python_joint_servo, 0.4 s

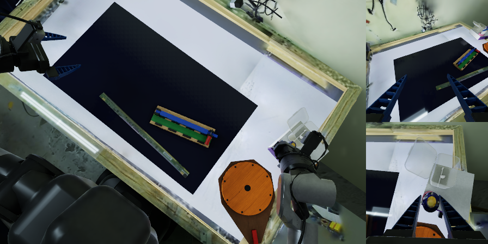R joints -92 -84 82 -87 92 -50 116, 560 -343 99, 57 5 -82, 9 -100 0, 44. L joints 18 71 69 -116 -71 -81 -76, 339 404 261, 75 -33 -57, -41 -91 -1, 101. Camera 249 -66 927, 18 9 -98, 60 -80 4
right.servo_j([-1.598, -1.461, 1.438, -1.513, 1.607, -0.880, 2.030])
right.gripper.move(0.044)
left.servo_j([0.320, 1.242, 1.196, -2.016, -1.246, -1.412, -1.335])
left.gripper.move(0.101)

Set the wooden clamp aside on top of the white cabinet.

right.servo_j([-1.662, -1.575, 1.403, -1.635, 1.571, -0.974, 2.041])
right.gripper.move(0.045)
